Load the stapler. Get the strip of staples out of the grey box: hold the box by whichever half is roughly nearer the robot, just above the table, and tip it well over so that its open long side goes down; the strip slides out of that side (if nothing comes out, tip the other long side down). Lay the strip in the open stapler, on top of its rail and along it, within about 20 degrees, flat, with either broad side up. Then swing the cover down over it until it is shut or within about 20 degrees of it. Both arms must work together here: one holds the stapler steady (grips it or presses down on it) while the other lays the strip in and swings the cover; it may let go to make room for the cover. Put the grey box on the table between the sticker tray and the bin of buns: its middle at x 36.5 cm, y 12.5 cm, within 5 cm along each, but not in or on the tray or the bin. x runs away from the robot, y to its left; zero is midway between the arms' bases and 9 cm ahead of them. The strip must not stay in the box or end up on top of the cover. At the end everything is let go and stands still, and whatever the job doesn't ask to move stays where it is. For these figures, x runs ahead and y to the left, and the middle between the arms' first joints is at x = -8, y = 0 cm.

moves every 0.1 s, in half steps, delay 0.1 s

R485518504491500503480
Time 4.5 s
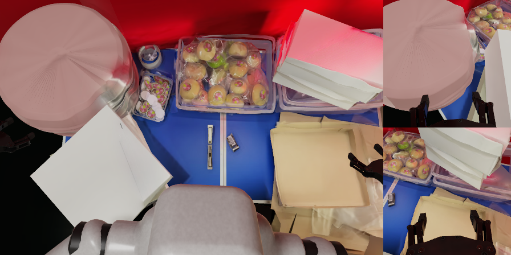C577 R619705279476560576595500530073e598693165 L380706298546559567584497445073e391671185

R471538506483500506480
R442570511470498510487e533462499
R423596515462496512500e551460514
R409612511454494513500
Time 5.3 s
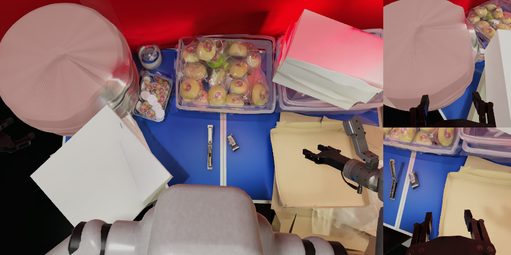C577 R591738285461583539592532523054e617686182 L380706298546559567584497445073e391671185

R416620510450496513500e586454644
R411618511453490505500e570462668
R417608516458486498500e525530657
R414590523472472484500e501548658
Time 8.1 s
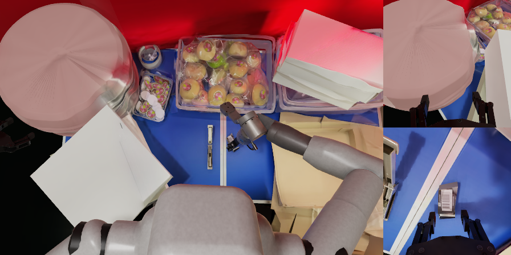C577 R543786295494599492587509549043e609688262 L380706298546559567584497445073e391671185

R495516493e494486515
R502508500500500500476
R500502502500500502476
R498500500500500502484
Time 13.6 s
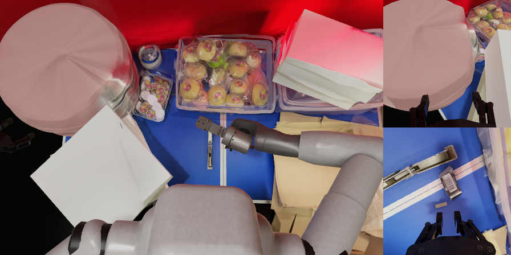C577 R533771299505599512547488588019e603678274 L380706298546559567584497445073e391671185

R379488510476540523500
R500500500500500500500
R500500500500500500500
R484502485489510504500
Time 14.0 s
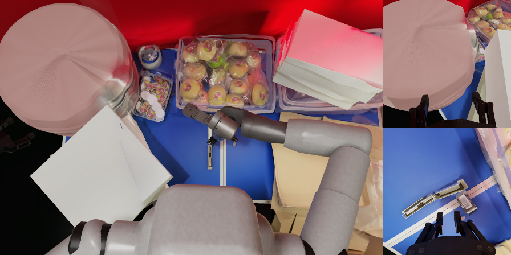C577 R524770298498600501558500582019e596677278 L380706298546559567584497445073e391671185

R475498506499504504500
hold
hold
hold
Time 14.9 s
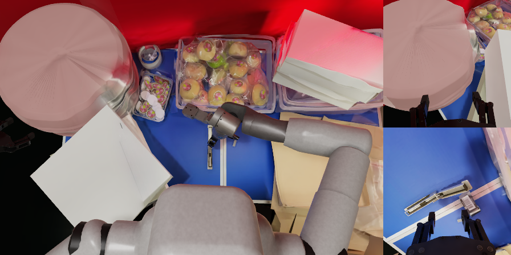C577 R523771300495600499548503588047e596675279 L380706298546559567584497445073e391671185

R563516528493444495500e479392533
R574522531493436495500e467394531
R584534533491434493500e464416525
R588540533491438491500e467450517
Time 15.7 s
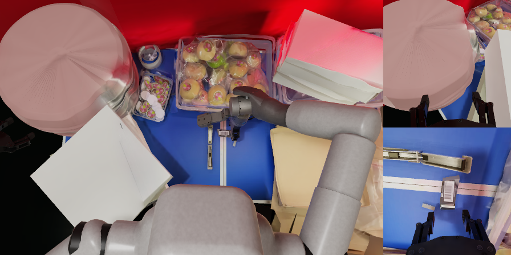C577 R541780309500600490492510599047e589658285 L380706298546559567584497445073e391671185

Re507508497
hold
R499502496
hold
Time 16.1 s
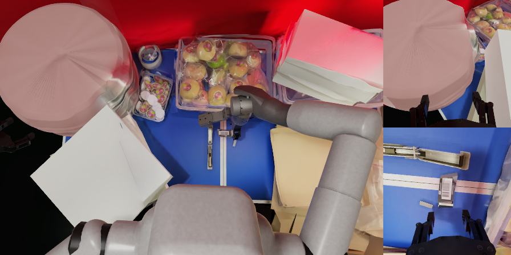C577 R541780309501600491492509599047e590659284 L380706298546559567584497445073e391671185

hold
hold
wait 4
R496508497500504500500
R493516495498510498500
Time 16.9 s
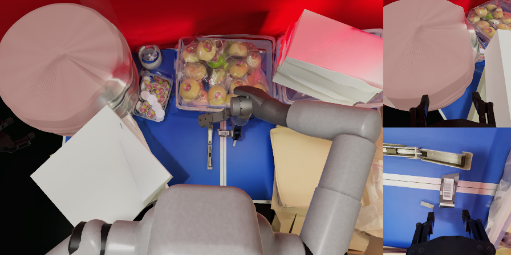C577 R541780308501599490493510599047e589660284 L380706298546559567584497445073e391671185

R490522497498510500495
R490524499500508500495e503534496
R496524501e507534495
R496524497
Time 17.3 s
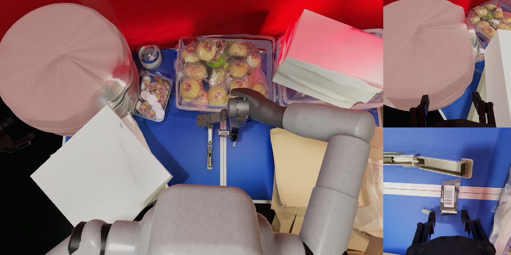C577 R539784308501599489497511599043e589664284 L380706298546559567584497445073e391671185

R500520498
R500518500
R500510502502500500473
R501504504502500500473
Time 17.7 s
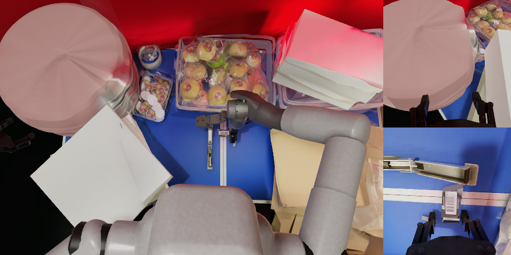C577 R539788307501599488499512599038e589668284 L380706298546559567584497445073e391671185

R501500504502500500483
R501500504502500500488
R501500504502500500488
R501500504502500500488
hold
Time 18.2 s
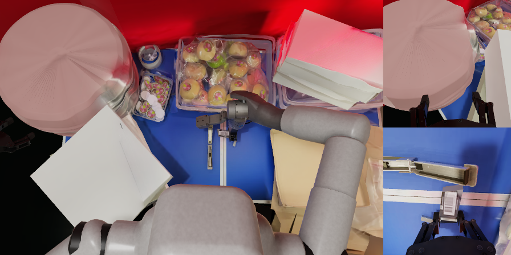C577 R539788307501599489498511599029e589667284 L380706298546559567584497445073e391671185

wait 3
R502486498
R505470493
R504446484
R503430480
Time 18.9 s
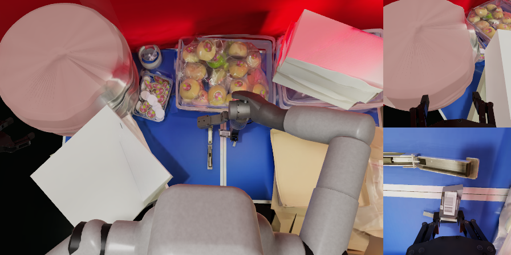C577 R541783305501599489499511599029e592665283 L380706298546559567584497445073e391671185

R483432477504512503490
R466442471506526503490e542506478
R431464474507542505490e528560478
R405482476505554509490
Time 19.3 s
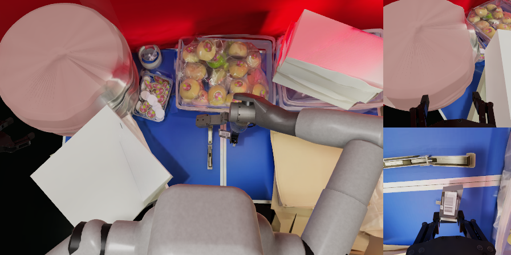C577 R537772303500600494513506599029e597663280 L380706298546559567584497445073e391671185

R388496481500558510490
R384500495499560508490
R386512515497568506490e426544523
R384522521495576507490e415532528
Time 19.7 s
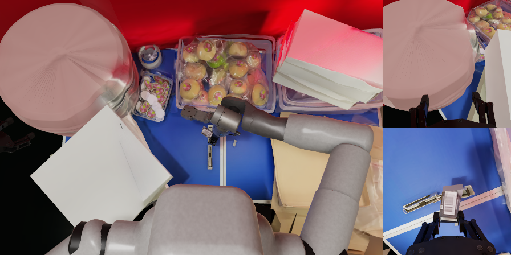C577 R516771301491600497551507586029e591676280 L380706298546559567584497445073e391671185

R391534536495578507490e412532523
R405542540495574507490e418546510
R417544538495564507490
R420540537495560509490
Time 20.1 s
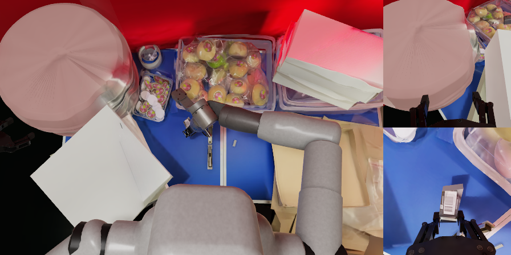C577 R497778310486599501587512548029e577685282 L380706298546559567584497445073e391671185

R426536535495552507490e431572476
R434534537495546507490e432572470
R447528529495528507490
R467518533497510504490
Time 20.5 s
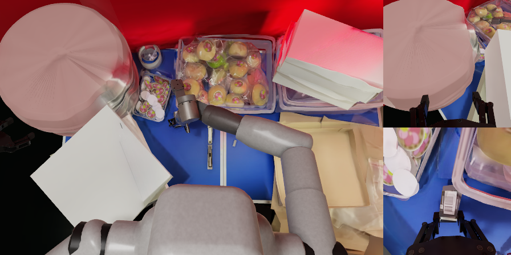C577 R485785318483598504597516520029e565694279 L380706298546559567584497445073e391671185

R479512533
R485510532e461516488
R492508523e474520486
R493510505
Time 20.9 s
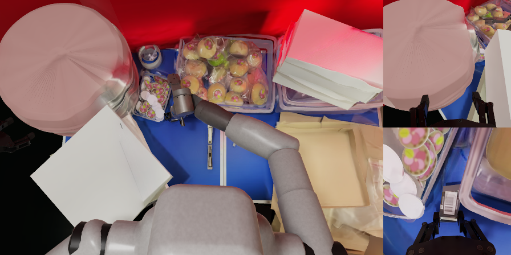C577 R483787324482598505597516520029e558696278 L380706298546559567584497445073e391671185

R496506499498502502514
R492500499498500502513
R492500497500500502510
R496502497
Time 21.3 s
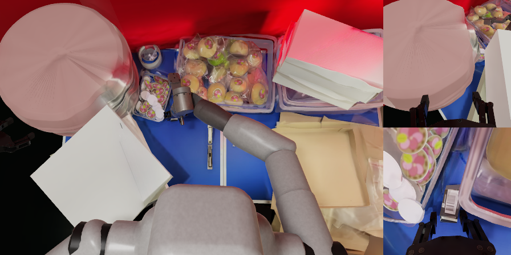C577 R482787324482598504597517519040e556697277 L380706298546559567584497445073e391671185

R499502496
R497502495
R497502495
R496502497
R496502497
R498502498
R498502498
R499502496
R499502496
R498502498
hold
R501492492 L500500500500500500460
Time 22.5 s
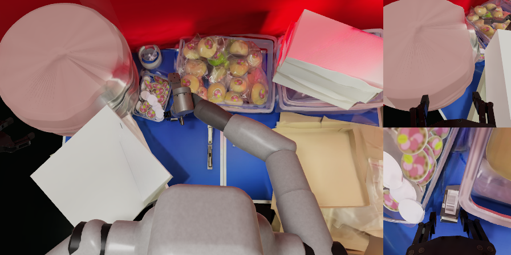C577 R482787325482598504597517519040e558697277 L380706298546559567584497445073e391671185

R504484486 L500500500500500500460
R525468471498504498484 L500500500500500500460
R543456458496508497484 L500500500500500500460
R569456446495512495489e590522477 L500500500500500500471
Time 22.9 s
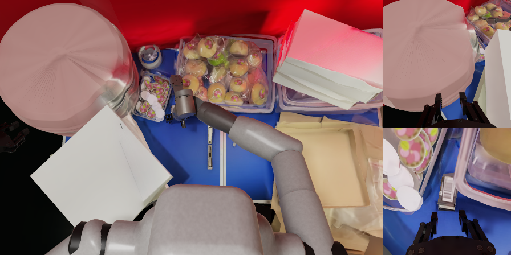C577 R487783318483599503597516515027e566699276 L380706298546559567584497445014e391671185

R584458436495516493500e597520470 L500500500500500500487e502514502
R593462431493520493500 Le502514502
R599464436493518493500
R606476453493520493500
